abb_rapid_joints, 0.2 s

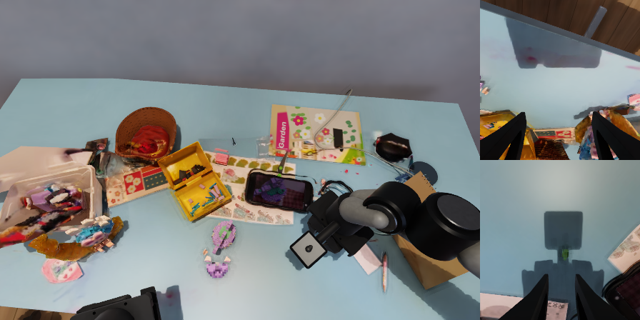R joints -29 51 -46 -113 -29 4 -80, 397 -118 66, -12 17 -98, 80 59 0, 23. L joints -80 71 -114 -124 -63 2 -43, 287 215 100, 34 8 -94, -25 97 0, 57. Camera 277 49 597, 49 -2 -87, -2 -100 1
T_ROB_R: MoveAbsJ [-28.8,50.6,-45.8,-113.1,-28.9,4.2,-80.0], vmax, fine, tool0;
T_ROB_R: g_MoveTo 23.3;
T_ROB_L: MoveAbsJ [-79.5,71.3,-114.3,-124.1,-62.6,1.6,-42.8], vmax, fine, tool0;
T_ROB_L: g_MoveTo 57.3;

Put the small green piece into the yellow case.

T_ROB_R: MoveAbsJ [-29.9,50.0,-47.6,-111.3,-28.8,4.3,-78.7], vmax, fine, tool0;
T_ROB_R: g_MoveTo 23.9;
T_ROB_L: g_MoveTo 58.6;
